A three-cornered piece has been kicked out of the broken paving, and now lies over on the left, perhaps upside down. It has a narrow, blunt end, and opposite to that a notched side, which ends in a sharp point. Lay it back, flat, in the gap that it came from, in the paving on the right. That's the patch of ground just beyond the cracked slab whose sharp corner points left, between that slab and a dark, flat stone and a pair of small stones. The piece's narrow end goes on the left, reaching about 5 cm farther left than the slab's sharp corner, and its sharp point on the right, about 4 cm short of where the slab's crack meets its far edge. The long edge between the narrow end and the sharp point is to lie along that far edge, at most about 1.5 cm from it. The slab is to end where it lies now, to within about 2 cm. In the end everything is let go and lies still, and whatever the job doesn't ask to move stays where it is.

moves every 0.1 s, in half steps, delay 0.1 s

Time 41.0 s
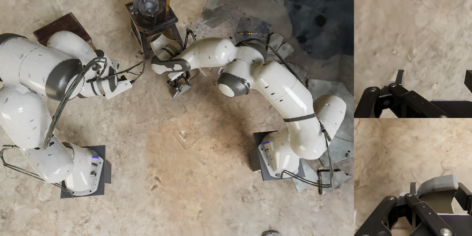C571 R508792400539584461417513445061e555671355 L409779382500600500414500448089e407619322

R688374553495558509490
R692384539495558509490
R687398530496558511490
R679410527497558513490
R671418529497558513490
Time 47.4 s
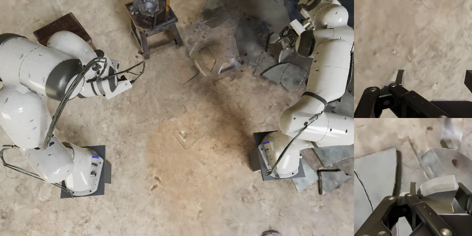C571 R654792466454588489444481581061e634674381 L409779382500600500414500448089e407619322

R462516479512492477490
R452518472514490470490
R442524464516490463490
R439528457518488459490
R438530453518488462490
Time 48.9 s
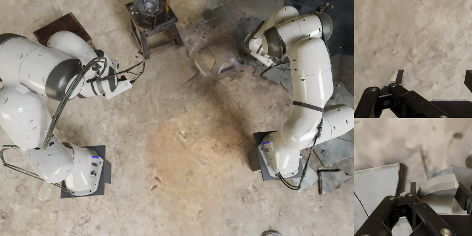C571 R627812449508599510428499570060e594661377 L409779381500600500414500448089e407619322

R477586475514502479490
R482586478513502481490
R486584483513502484490
R494580489517504483490
R502580496519504482490
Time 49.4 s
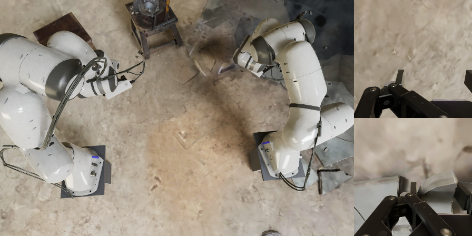C571 R623822444520596519428501569059e587670377 L409779381500600500414500448089e407619322

R517576502517502483490
R532572510517502483490
R547562516516502485490
R559552522515502487490
R571542527517504486490
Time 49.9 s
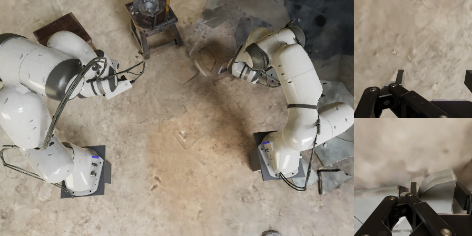C571 R623829443527592527427502569059e585679378 L409779381500600500414500448089e407619322

R578536532517504486490
R578530535517502486490
R572528534517502486490
R567524531515500487490
R564524528514498489490
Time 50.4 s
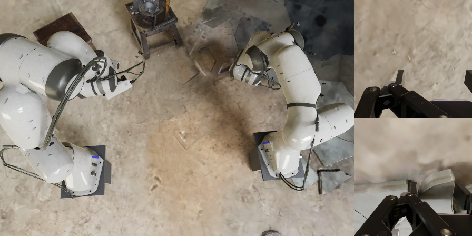C571 R631831445533589531429502570059e588684379 L409779381500600500414500449089e407619322

R563522523511496491490
R563522521511496494490
R562520519509496495490
R562520516509496495490e550534514
R560522513506496495490e539534510
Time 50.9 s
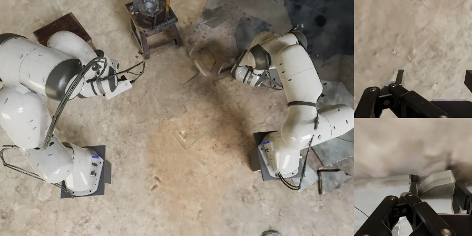C571 R634832447533588535427500568059e592686381 L409779381500600500414500449089e407619322

R556522508505498493490
R555520507504498492490
R555522507504498492490
R555522507504498492490
R555522507504498492490
R555522507504498492490
R555522507504498492490
R543520493502498493490
R530518480502498493490
R528518477502498493490
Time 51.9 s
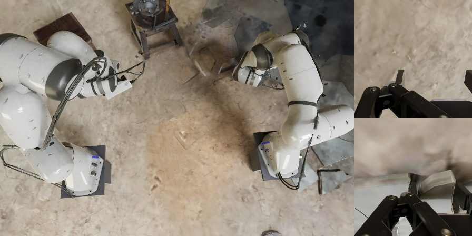C571 R635832447532587536427499568059e593686381 L409779381500600500414500449089e407619322

R525518474502498493490
R524522475
R524526475
R516528482502502496514
R511528488500502497509
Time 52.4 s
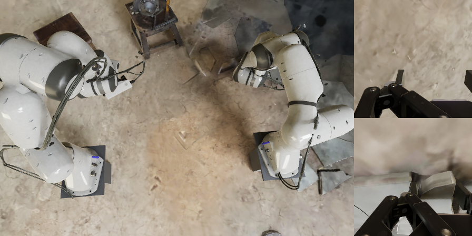C571 R635831446533587537426499567059e593686381 L409779381500600500414500449089e407619322

R510530490500502497509
R507532489
R501536492
R498538494e475540492
R491528486
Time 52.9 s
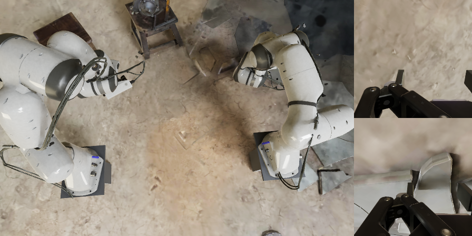C571 R635830447534586538427499568068e592685381 L409779381500600500414500449089e407619322

R484520480
R476502471494498499500
R473480467493498504500
R473446470489500506521
R476418473486502509521
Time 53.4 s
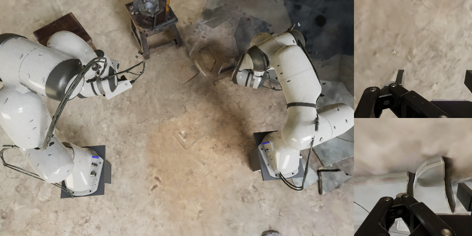C571 R632827445534586538427499568071e588680379 L409779381500600500414500449089e407619322

R481392477483502511518
R485372479480502514509
R492360481479500515500
R496352483479500515500
R499364486479498515500
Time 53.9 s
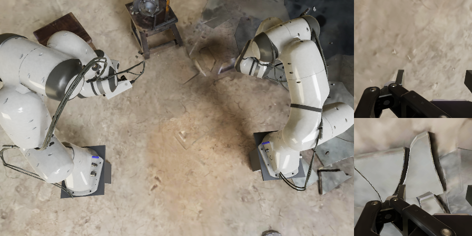C571 R631801447530590532429498571089e587658373 L409779381500600500414500449089e407619322

R500376487479498512500
R498402488482496510500
R499422493485494507500
R499452493485494504500
R502470496488494502500
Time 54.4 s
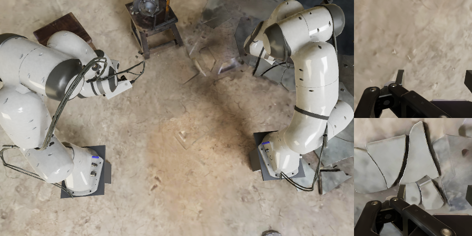C571 R631779446523594525431497572089e587638363 L409779381500600500414500449089e407619322

R504490499492494499500
R503502500493494498500
R501510502493494498500
R503512503495494497500
R502510506495492497500
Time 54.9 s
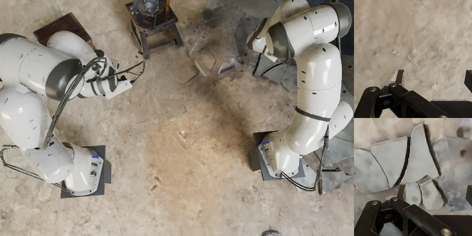C571 R631777445521595523431498572089e588635360 L409779381500600500414500449089e407619322

R502510506495492497500
R502508506495494497500
R504508507
R503506510
R502506512
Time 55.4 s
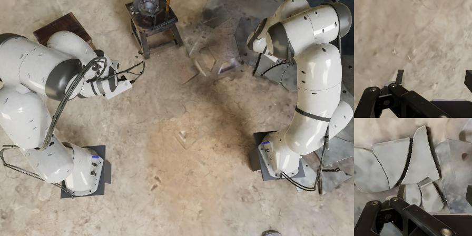C571 R631777445521595522429500570089e588635361 L409779381500600500414500449089e407619322

R502506512
R502506509
R502506506
R501504502
hold
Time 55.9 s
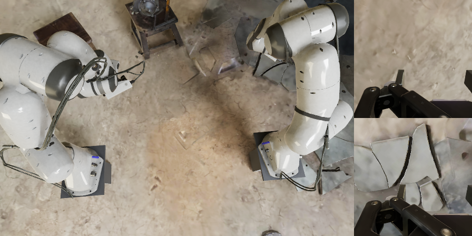C571 R631778446522595521428501570089e587636361 L409779381500600500414500448089e407619322

hold
hold
hold
R502510512501498502460
R502522524503496500460
R506548549503488500460
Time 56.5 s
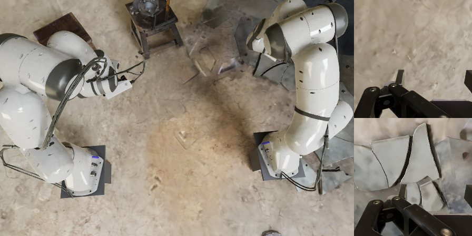C571 R631778447522595522428501570076e588639363 L409779381500600500414500448089e407619322

R510572569503482500460
R519598593504474499460
R526616611506468498460
R527626615506466498460
R524628615507468499460
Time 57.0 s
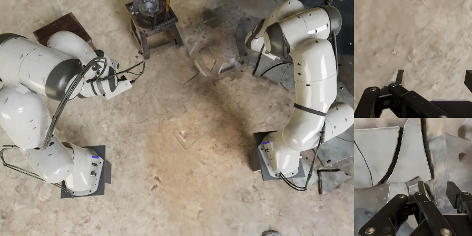C571 R633793460519595524419501559030e594651372 L409779381500600500414500448089e407619322

R519624606507470499469
R513616598510472500479
R508606586510474500488
R505598576510476500500
R505588560508480501500
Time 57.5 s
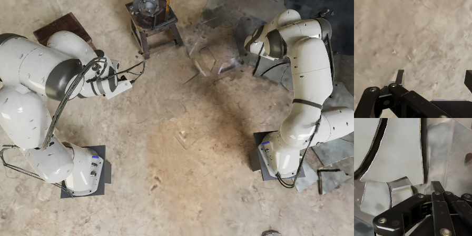C571 R636814473515595527411502545000e603672382 L409779381500600500414500448089e407619322

R505580547510484502500
R506572536510488502500
R508566529510492502500
R507556525508494501500
R508550522508496501500
